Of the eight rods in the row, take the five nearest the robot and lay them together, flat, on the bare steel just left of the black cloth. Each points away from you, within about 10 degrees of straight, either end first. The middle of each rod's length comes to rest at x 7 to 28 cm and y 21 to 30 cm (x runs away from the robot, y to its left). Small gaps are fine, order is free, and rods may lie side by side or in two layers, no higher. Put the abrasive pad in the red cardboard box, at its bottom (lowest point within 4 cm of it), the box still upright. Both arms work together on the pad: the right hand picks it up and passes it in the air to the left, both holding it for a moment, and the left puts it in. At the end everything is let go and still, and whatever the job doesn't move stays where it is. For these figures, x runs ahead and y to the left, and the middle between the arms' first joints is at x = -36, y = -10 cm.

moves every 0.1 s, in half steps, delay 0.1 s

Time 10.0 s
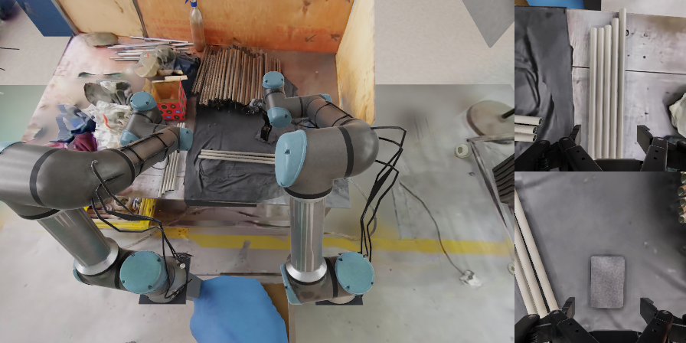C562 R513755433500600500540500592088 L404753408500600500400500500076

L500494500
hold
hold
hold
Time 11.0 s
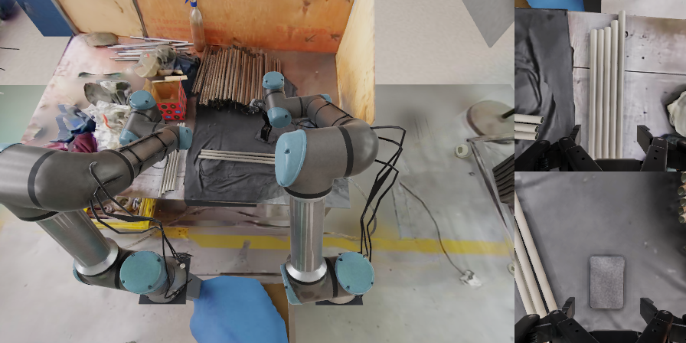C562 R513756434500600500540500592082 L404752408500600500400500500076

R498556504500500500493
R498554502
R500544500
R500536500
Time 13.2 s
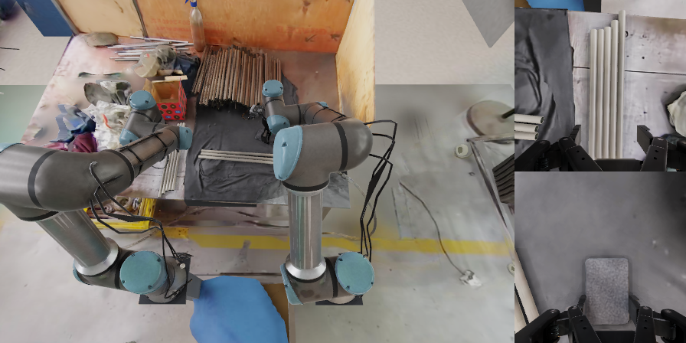C562 R512766435500600501540500592059 L404752408500600500400500500076

R500490492
R500492494
R500492498
R498492500
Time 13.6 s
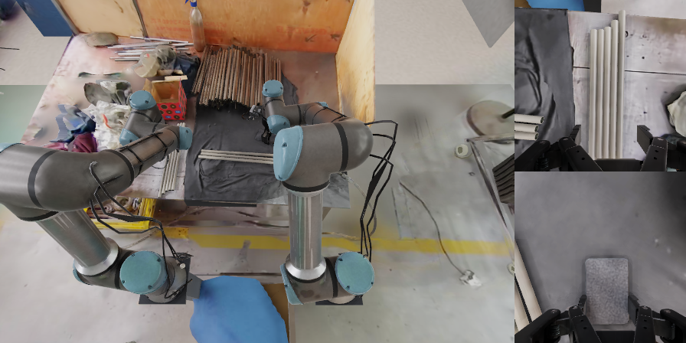C562 R513765434500600500540500592058 L404752408500600500400500500076

R498492500
R498492500
R498494500
R498494500
R500496502
hold
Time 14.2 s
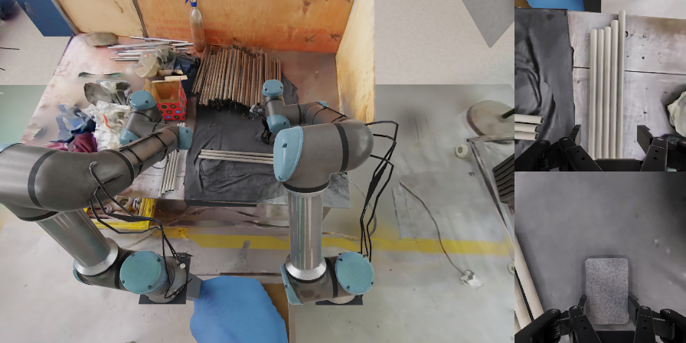C562 R512764434500600500540500592057 L404752408500600500400500500076

hold
hold
hold
hold
R500496500500500500478 L502488502500500496495
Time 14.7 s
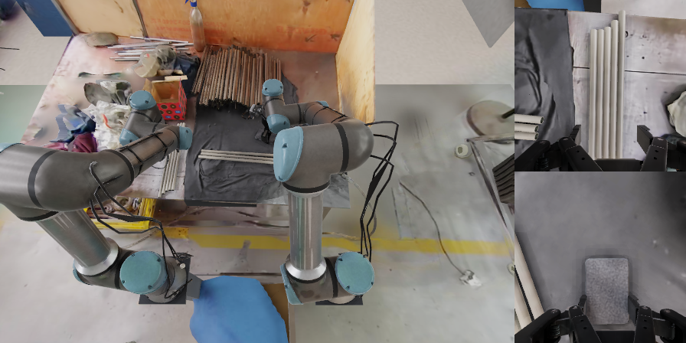C562 R512764434500600500540500592057 L404752408500600500400500500076

R500488500500500500478 L502476506500500492495
R486468501500498506478 L507448512501500484490
R474450505501494510490 L511420521501500476490
R441430511505488524490 L526398533502500466489
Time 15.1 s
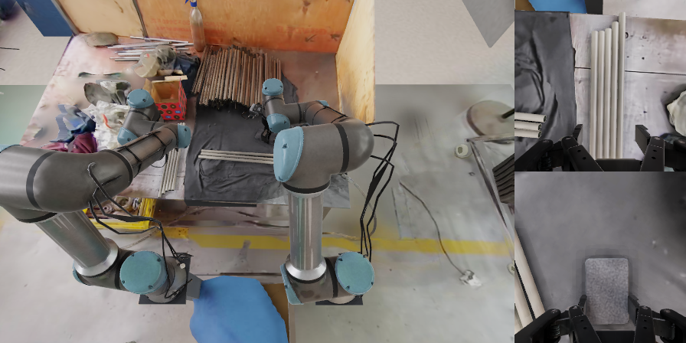C562 R512763434499600500540500592057 L404750408503600499400503499071

R415414516508482534490 L540382544502500458490
R383404522509476549490 L565382560501500452489
R359398525513470559490 L584388571501500448491
R342394528515466565490 L604398580501500448490
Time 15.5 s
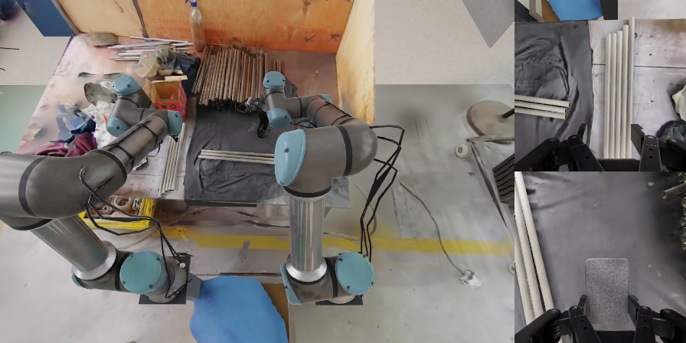C562 R503754436486599502534503594057 L409737413519598500402519499061

R334392529514464569490 L618410586501500446491
R334390529516464571490 L627416591501500446490
R338390528516464571490 L631418593501500446490
R357400520514466567490 L633420595501500446489
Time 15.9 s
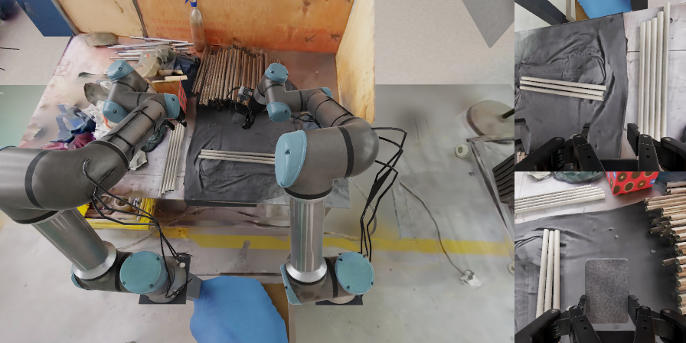C562 R483741439459591504519504598057 L422726423540592500408540500052

R375410515513468563490 L635420595501500446490
R405428509511474551490 L627426589501500450494
R432444506508480540490 L618432582500500454495
R458466504505486526490 L595444567500500464500
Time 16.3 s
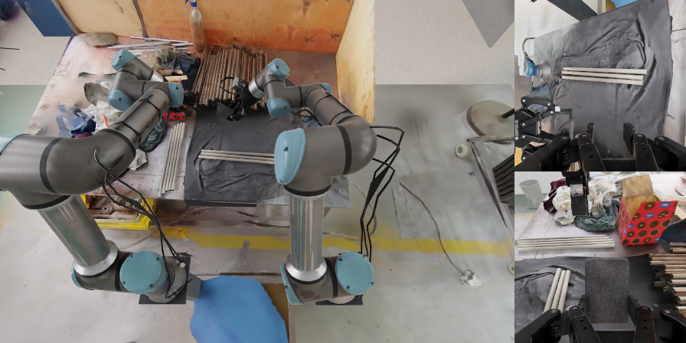C562 R468730441436577501504502600057 L438717434559581500419559500042

R476480501503492516490 L575456552499500472500
R488492501502496508490 L550470535501500480500
R496498500 L531482522501500488500
L517490513500500494500
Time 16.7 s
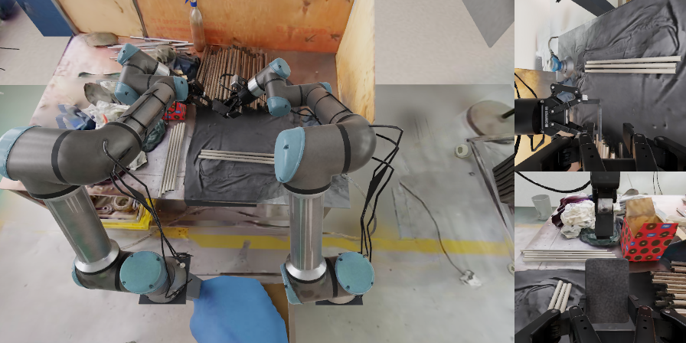C562 R464726442430571500500500600057 L447711440569572500428569499042

L510494507
L506498504
L504498502
hold
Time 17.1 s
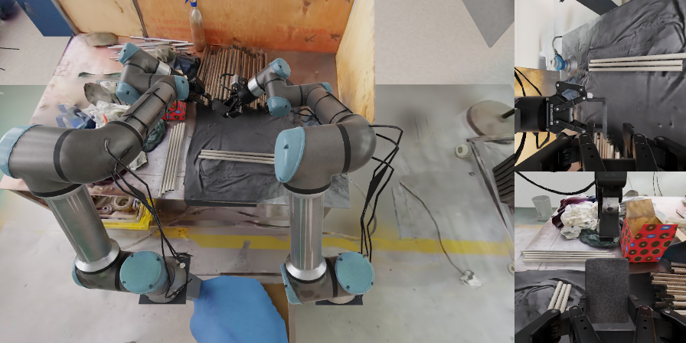C562 R463726442429571500500500600057 L449710442570571500429570500042

hold
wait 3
L506508500500500500495
L512514501500500500495
L526528499500500500491
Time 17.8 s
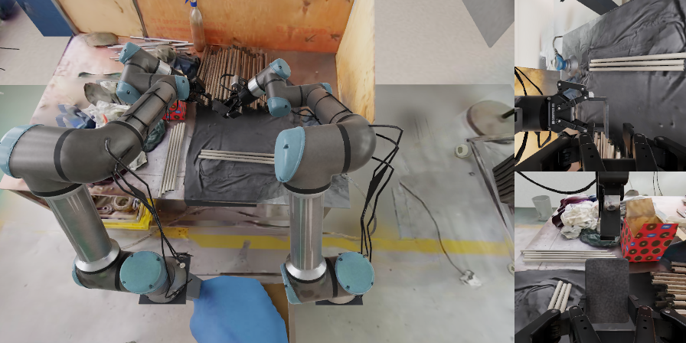C562 R464726442429571500500500600057 L450710442571571500429571500042

L536540498500500500491
L540544498500500500490
L540544498500500500491
L532536498500500500494
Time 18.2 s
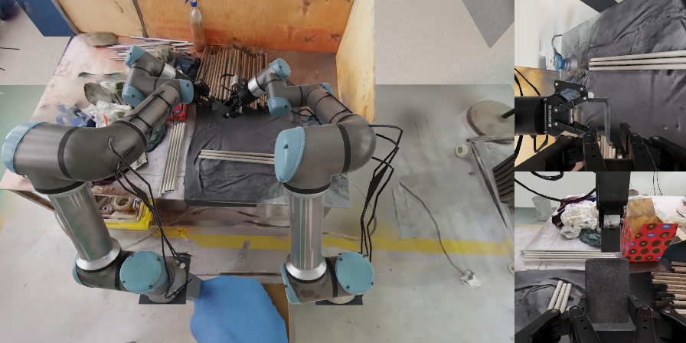C562 R464726442429571500500500600057 L453714442571571500429571500033

L526530499500500500495
L516520499500500500471
L510514499500500500472
L504508498500500500472
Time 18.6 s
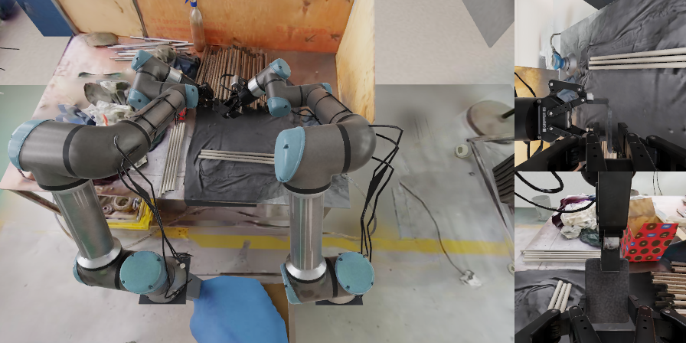C562 R464726442429571500500500600057 L457717442571571501429571500028

L502506498500500500472
L500504498498500500484
L500504498498500500495
hold
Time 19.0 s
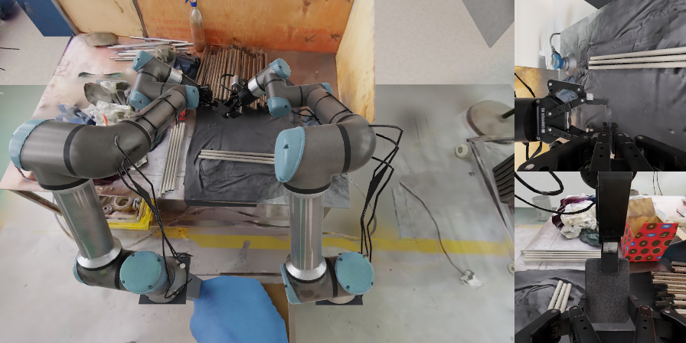C562 R464726442429571500500500600057 L457718442571571501429571500004

hold
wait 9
R498498502500500500523
R498498502500500500523
R498498502500500500523
